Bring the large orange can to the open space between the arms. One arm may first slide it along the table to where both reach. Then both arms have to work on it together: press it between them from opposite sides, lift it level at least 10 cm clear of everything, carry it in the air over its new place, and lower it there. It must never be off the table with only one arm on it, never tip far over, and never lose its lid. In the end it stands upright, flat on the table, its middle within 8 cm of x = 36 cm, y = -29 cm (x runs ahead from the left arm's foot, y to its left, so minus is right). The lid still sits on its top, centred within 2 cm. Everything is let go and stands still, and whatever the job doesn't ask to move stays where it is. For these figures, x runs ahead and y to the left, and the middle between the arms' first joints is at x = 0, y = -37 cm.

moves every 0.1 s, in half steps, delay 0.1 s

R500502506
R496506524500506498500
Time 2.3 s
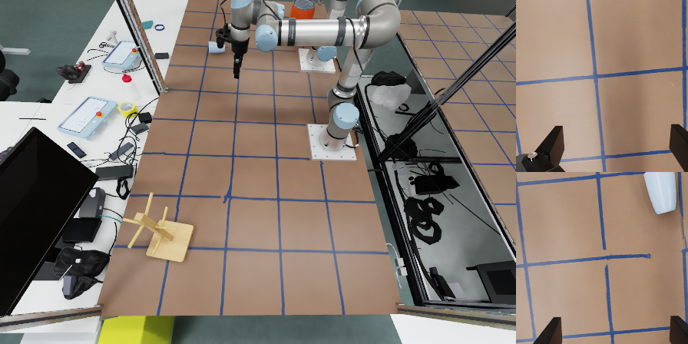C561 R483668593493600500509500600088 L481681478492600501508500600089

R495512554498514494500
R493518590498522490500
R494528630496532486500
R498534668494542482500
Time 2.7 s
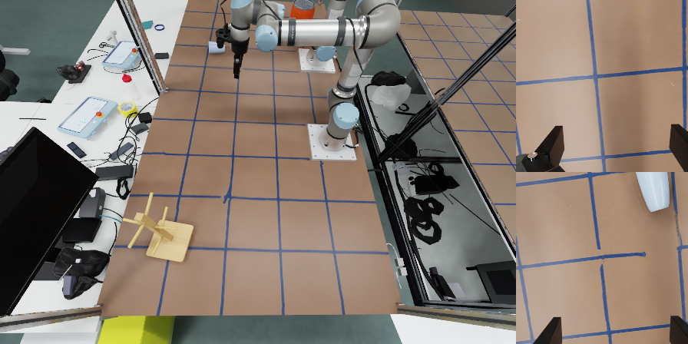C561 R482669599495600500513500599088 L481681478492600501508500600089

R505538704490552478500
R519544736488560476500
R538548763484568474500
R535536708488554480500
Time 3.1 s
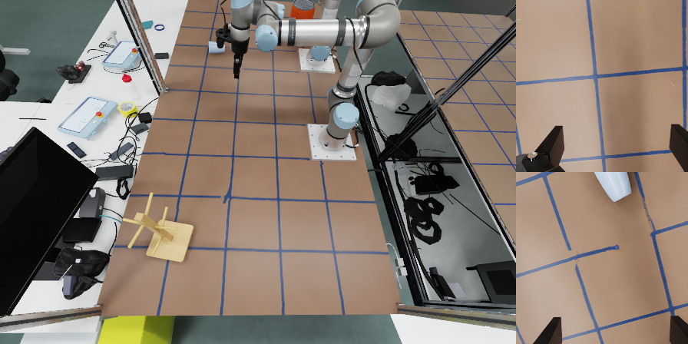C561 R483674622503600497533502594088 L481681478492600501508500600089

R555538721486560478500
R575538735482566478500
R567530689484554482500
R591534713480562480500
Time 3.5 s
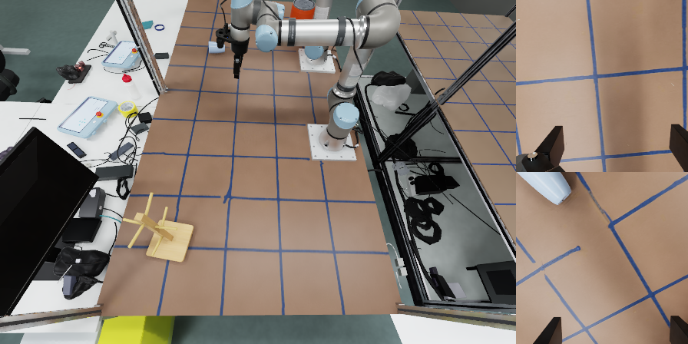C561 R490679653511599488559503581088 L481681478492600501508500600089

R617536726478570480500
R601528683482558484500
R629530700478566482500
R659530706474574484500
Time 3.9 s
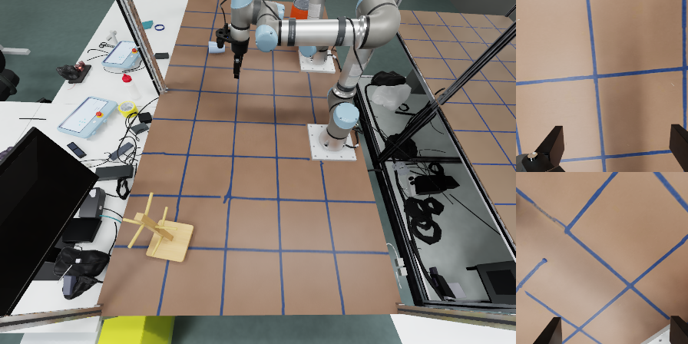C561 R501683674514596478576504565088 L481681478492600501508500600089

R632522664478560486500
R662524674474570488500
R688522673470576488500
R656518636476562492500
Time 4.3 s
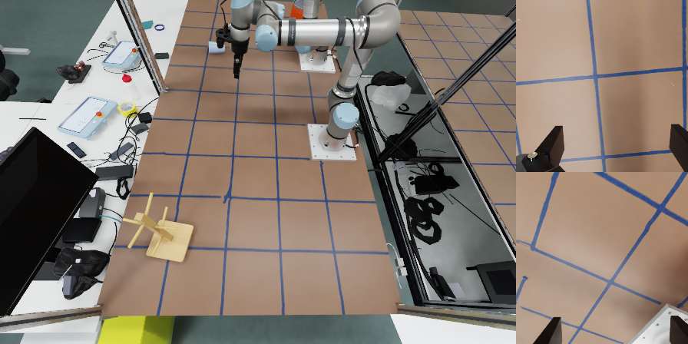C561 R518686696512593465591504542088 L481681478492600501508500600089

R682518639472570492500
R704516633470574494500
R732514633466584496500
R689510601472566498500
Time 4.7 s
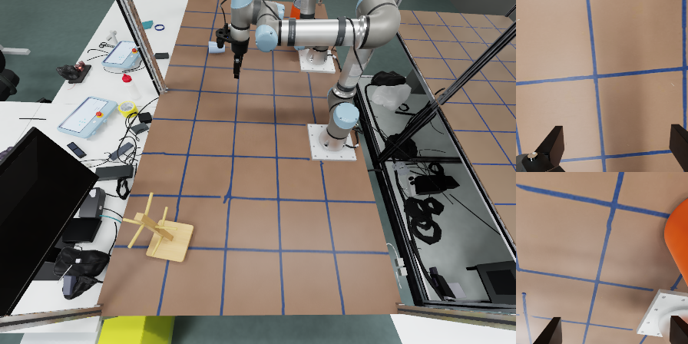C561 R543689716501587450600504509088 L481681478492600501508500600089

R699508589470570500500
R705506577470570502500
R719506567470574504500
R725504557470576504500
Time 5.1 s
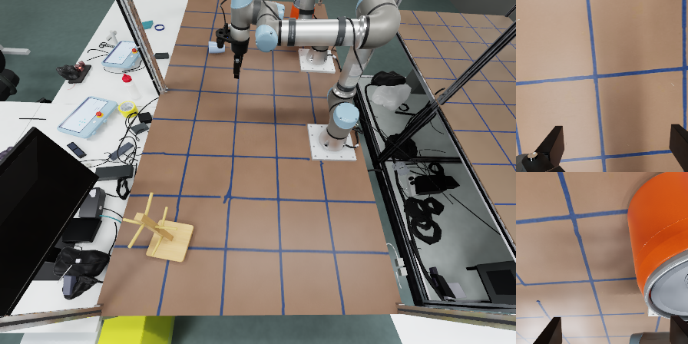C561 R568690726485580442598503479088 L481681478492600501508500600089

R719502543472574506500
R702500531474568508500
R680498519476560508500
R652498510480550508500
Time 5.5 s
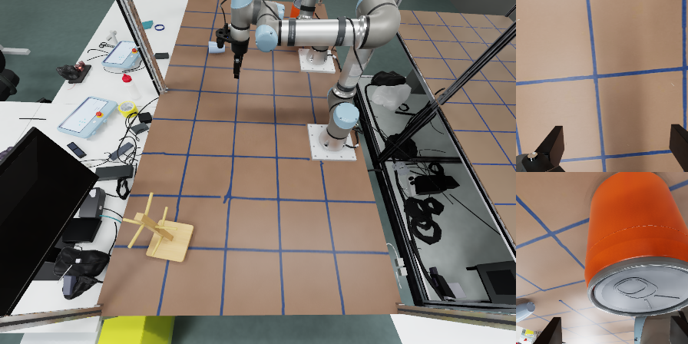C561 R593690731465572440587502451088 L481681478492600501508500600089

R620498504484540506500
R586498503490530504500
R556498501494520502500
R532498502496512502500
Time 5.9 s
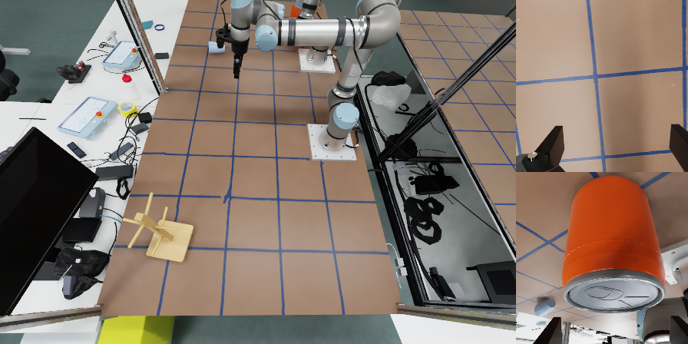C561 R606690732455568442579500439088 L481681478492600501508500600089

R516498502498506502500
R508500502
hold
hold
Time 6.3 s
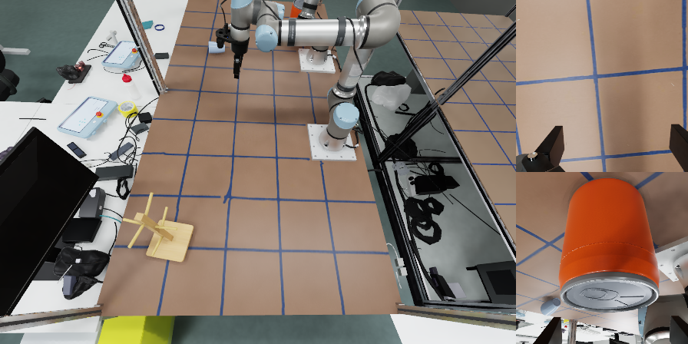C561 R609690732452567443577500436088 L481681478492600501508500600089

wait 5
R500522502
R502580510
R500660512
R496736508
R494706504
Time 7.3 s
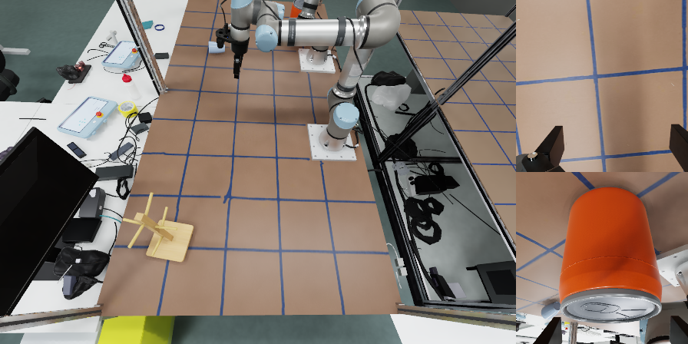C561 R610701734452567443577500436088 L481681478492600501508500600089

R488730488
R482720476
R482692472
R484640474
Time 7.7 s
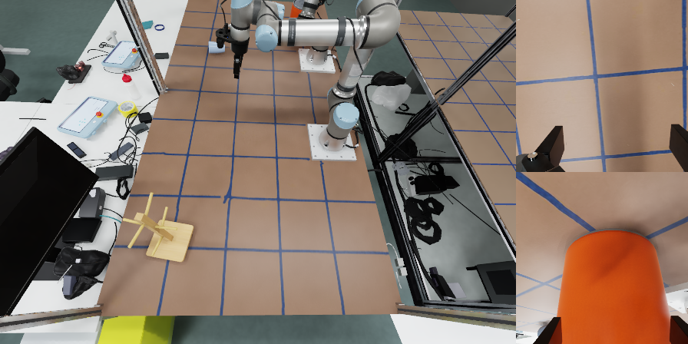C561 R609728733452567443577500436088 L481681478492600501508500600089

R488586480
R492546488
R494522492
R496510496
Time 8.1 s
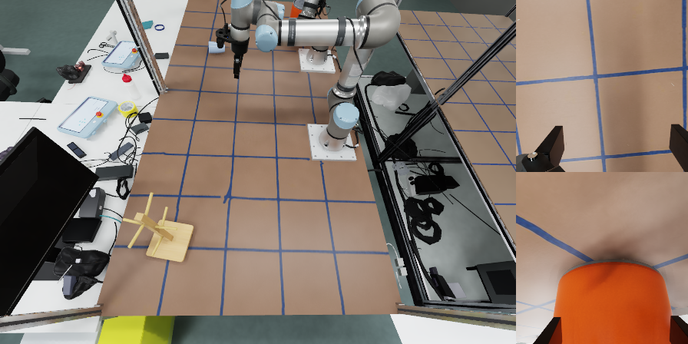C561 R607738731452567443577500436088 L481681478492600501508500600089

R498506496
R498502498
hold
hold
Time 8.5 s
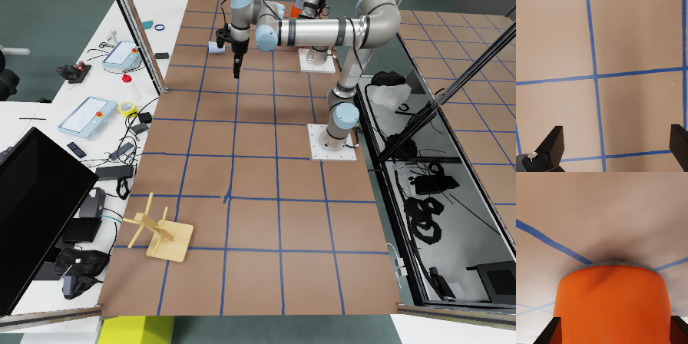C561 R607739730452567443577500436088 L481681478492600501508500600089

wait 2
R494500490
R488500480
R480500472
R476498466
R473496464
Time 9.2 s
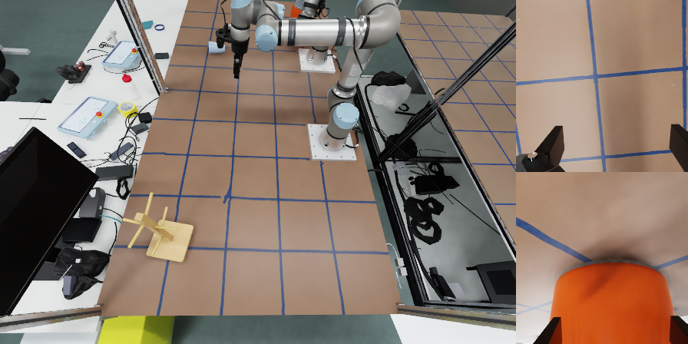C561 R606740728452566443577500436088 L481681478492600501508500600089

R480496470
R476496474502498498500
R470496478502496498500
R464498481502492498500
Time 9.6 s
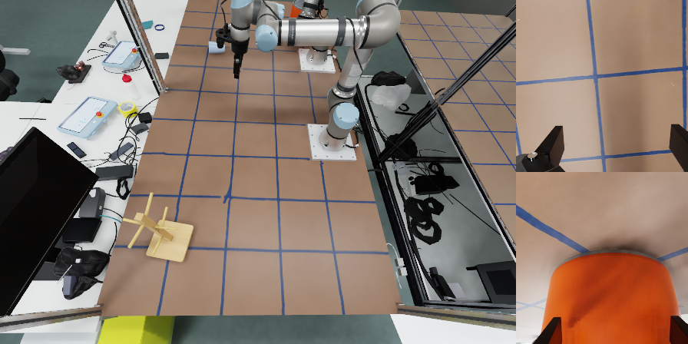C561 R603740724452566443577500436088 L481681478492600501508500600089

R460498483502490500500
R456498483500490500500
R456498483500490500500
R454498483500490500500
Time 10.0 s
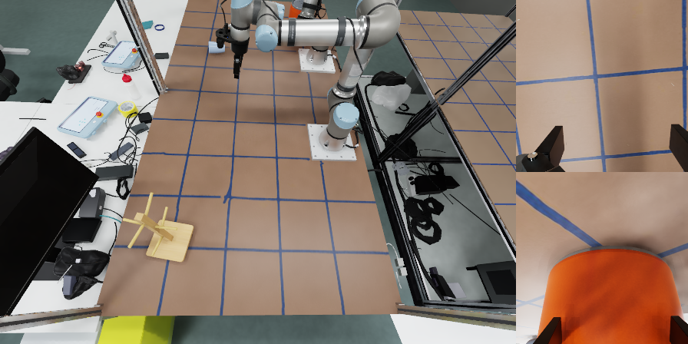C561 R597740722455567441579500439088 L481681478492600501508500600089

R454498483500490500500
R466496486502492500500
R466496486502492500500
R466496484502492500500
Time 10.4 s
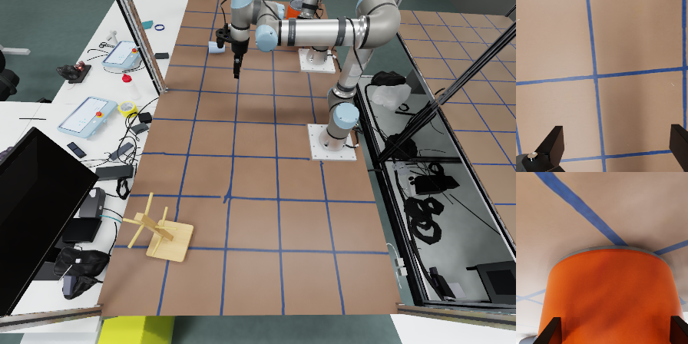C561 R593740720457566439581500442088 L481681478492600501508500600089

R462498483502492500500
R460498481502490500500
R458498479500490500500
R458498479500490500500
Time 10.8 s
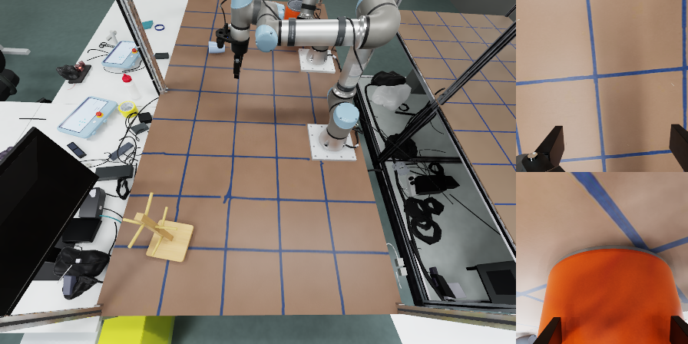C561 R588740718459567438584500445088 L481681478492600501508500600089

R456498479500490500500
R456498479502490500500
R466498484502492500500
R468498482502492500500
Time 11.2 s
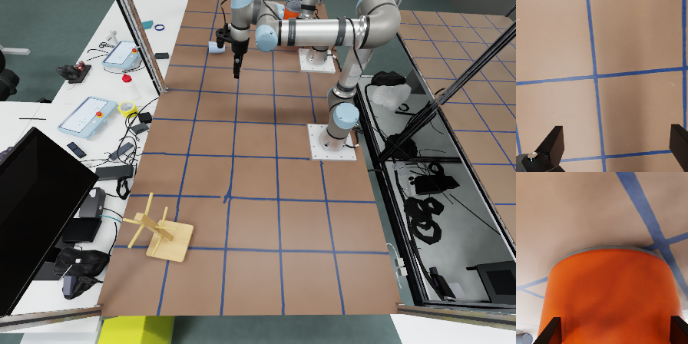C561 R583740715461566436586500448088 L481681478492600501508500600089

R468496480502492500500
R464496479502492500500
R462496477500490500500
R460498477500490500500
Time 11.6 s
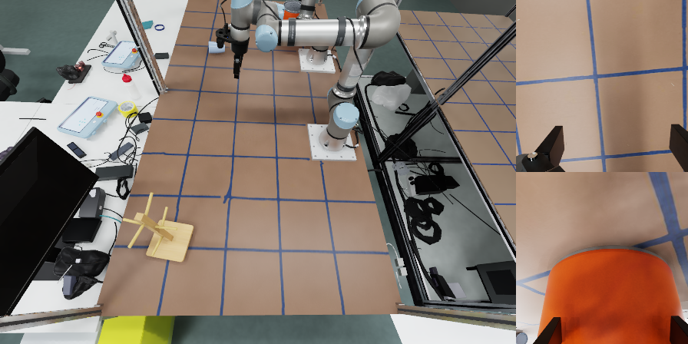C561 R579740713464567435587500451088 L481681478492600501508500600089

R458498475500490500500
R458498475500490500500
R458498475502490500500
R468498480502492500500
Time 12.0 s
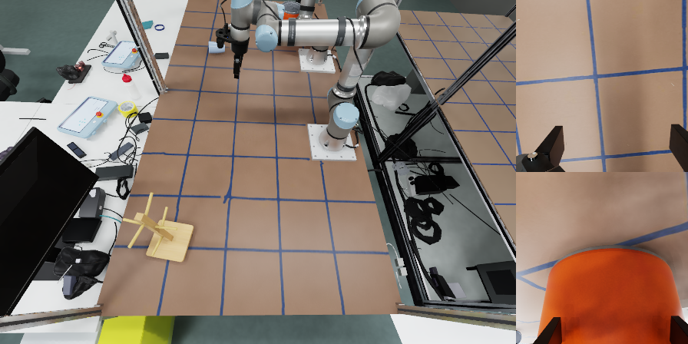C561 R574740710466566433589500455088 L481681478492600501508500600089

R468498480502492500500
R468498478502492500500
R466498476502490500500
R464498475502490500500
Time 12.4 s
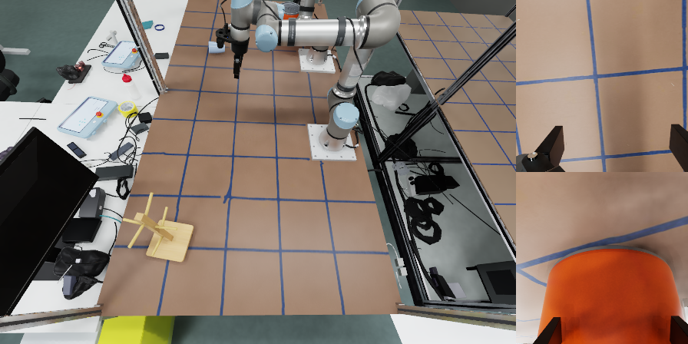C561 R570740707469566432591500458088 L481681478492600501508500600089

R462498473500490500500
R460496473500490500500
R460496473500490500500
R460496473500490500500
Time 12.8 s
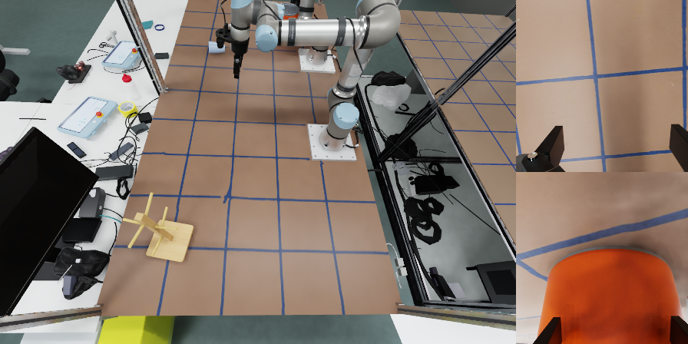C561 R566740704472566431593500462088 L481681478492600501508500600089

R470498478502492500500
R470498476502492500500
R470498476502492500500
R468498472502492500500
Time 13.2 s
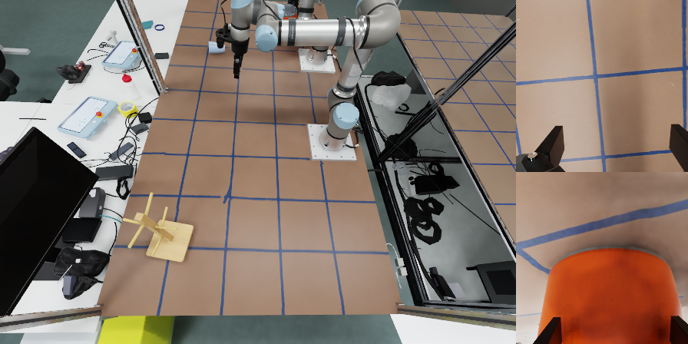C561 R561739700475566430594500466088 L481681478492600501508500600089

R466498470502490500500
R464498471500490500500
R464498469500490500500
R462498469500490500500
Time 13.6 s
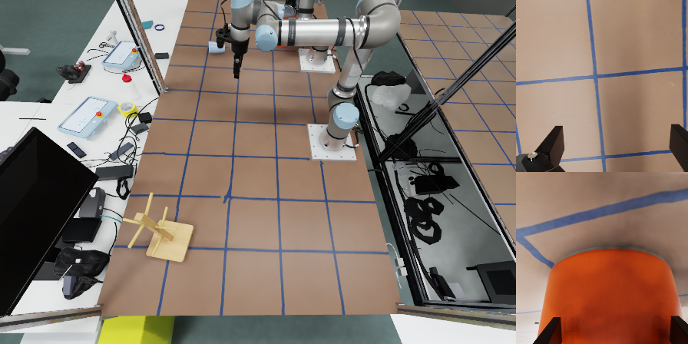C561 R558740697477567429595500469088 L481681478492600501508500600089

R462498469500490500500
R472498476502492500500
R472498476502492500500
R472498474502492500500
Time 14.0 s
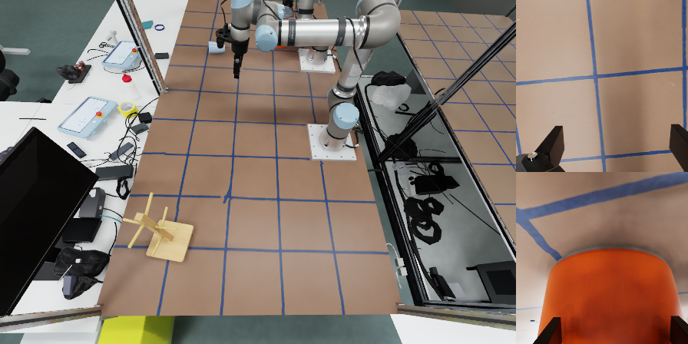C561 R553740694480566428596500473088 L481681478492600501508500600089

R470498470502492500500
R468498468502490500500
R466498466500490500500
R466496466500490500500
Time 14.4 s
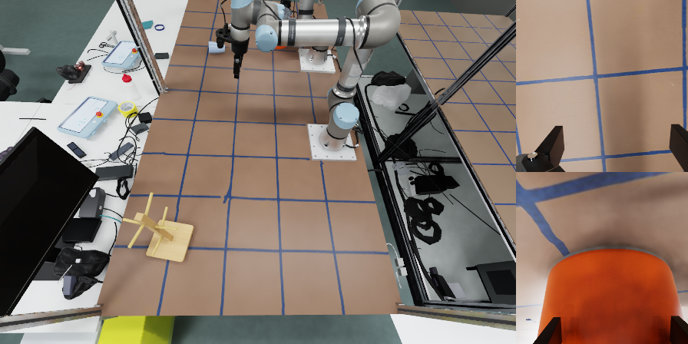C561 R550740690483567427597500476088 L481681478492600501508500600089

R466496466500490502500
R465496464500490502500
R474498472502492502500
R474498472502492500500
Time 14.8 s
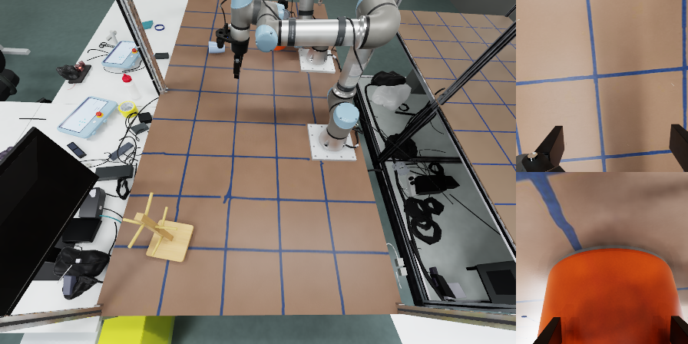C561 R546739686486566427598500481088 L481681478492600501508500600089

R474498472502492500500
R472498468502490500500
R470498466500490500500
R469498464500490500500
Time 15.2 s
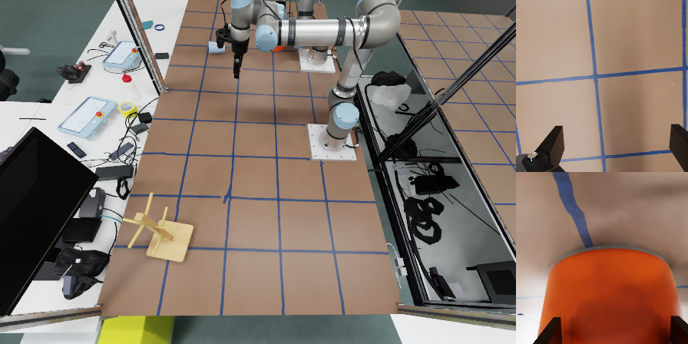C561 R542739682489567426599500485088 L481681478492600501508500600089

R469498462500490500500
R467498462500490500500
R469498462502490500500
R476498472502492500500
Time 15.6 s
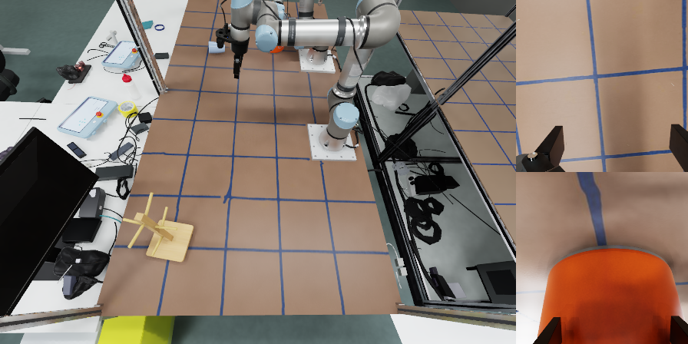C561 R539740678492566426599499489088 L481681478492600501508500600089

R478498472502492500500
R480498474502494502500
R480498474500494502500
R480498474500494502500
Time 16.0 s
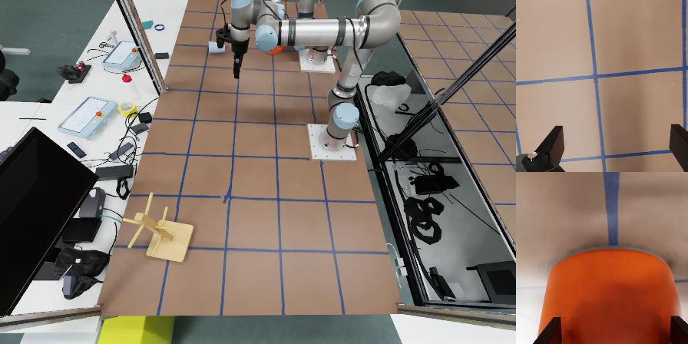C561 R536740674494567426600500492088 L481681478492600501508500600089

R482498476500494500500
R482498478502494500500
R484498480
R486498482502494500500
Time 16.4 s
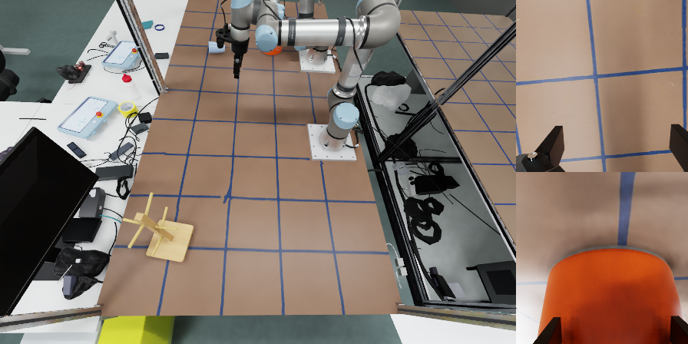C561 R534740672496566425600500494088 L481681478492600501508500600089

R488498484
R488498484
R490498486
R490498488500496502500
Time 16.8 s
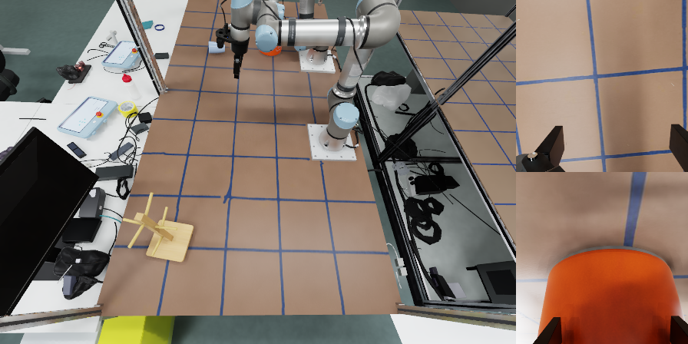C561 R532740669498567426600500496088 L481681478492600501508500600089

R492496490
R492496490
R494498492
R494498492
